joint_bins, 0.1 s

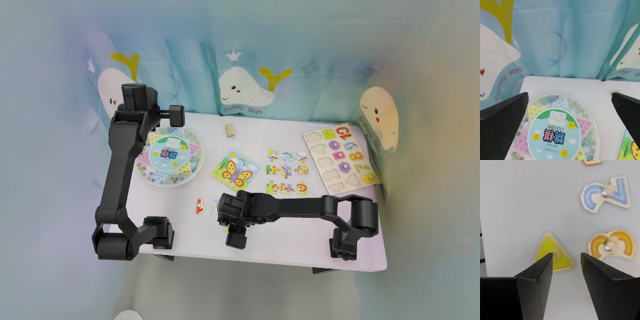R joints 80 101 62 -32 -1 -2, 66 64 46, 5 33 -94, 99 -15 0, 29. L joints 1 69 75 -44 -1 0, 351 316 299, 78 3 -62, 2 -100 -1, 86. Camera -149 42 953, 46 1 -89, 5 -100 1

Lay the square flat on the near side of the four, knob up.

115 131 132 126 128 127 84 128 128 128 128 128 128 255
